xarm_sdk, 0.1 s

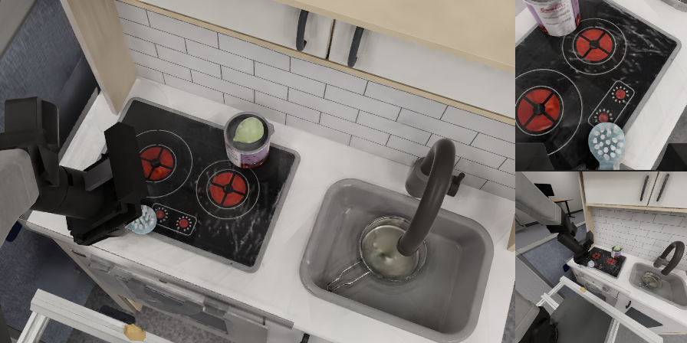R 303 90 23, 33 -46 -83, -81 -59 1, 36. Camera 109 -189 842, 37 14 -92, 35 -94 0
arm.set_servo_cartesian([302.6, 90.5, 22.7, 179.3, -34.4, -53.5])
arm.set_gripper_position(415)

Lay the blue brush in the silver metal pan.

arm.set_servo_cartesian([299.0, 88.5, 16.5, 179.1, -34.4, -53.4])
arm.set_gripper_position(414)
